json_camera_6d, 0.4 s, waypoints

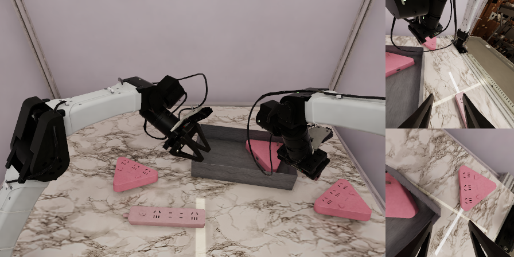R 306 113 686, 44 60 66, 55 41 -73, 64. L 26 63 653, 77 63 -6, -38 38 -84, 51. Camera 632, 1 -77 -64
{"right": {"position": [0.306, 0.113, 0.686], "rotation": [0.712, -0.686, 0.153, 0.548, 0.405, -0.732], "gripper": 0.064}, "left": {"position": [0.026, 0.063, 0.653], "rotation": [0.510, -0.672, -0.537, -0.383, 0.382, -0.841], "gripper": 0.051}}

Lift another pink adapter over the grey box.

{"right": {"position": [0.344, 0.173, 0.670], "rotation": [0.816, -0.548, -0.182, 0.169, 0.528, -0.832], "gripper": 0.063}, "left": {"position": [0.026, 0.063, 0.653], "rotation": [0.510, -0.672, -0.537, -0.383, 0.382, -0.841], "gripper": 0.051}}
